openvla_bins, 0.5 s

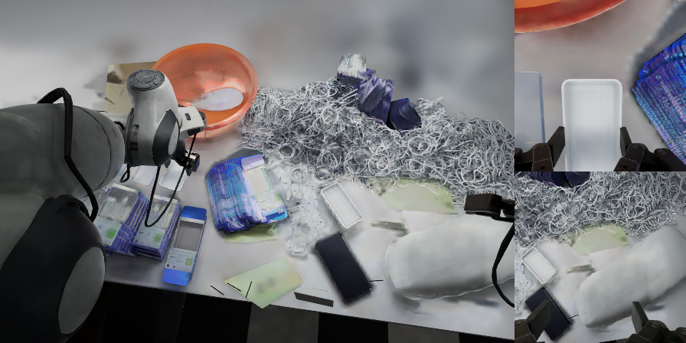R 417 78 582, 9 15 98, 96 26 -13, 88. L -218 -10 926, -2 46 89, 94 31 -14, 63. Camera 898, 0 -46 -89

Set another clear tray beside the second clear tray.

128 128 128 128 128 128 254 120 138 150 128 128 128 181
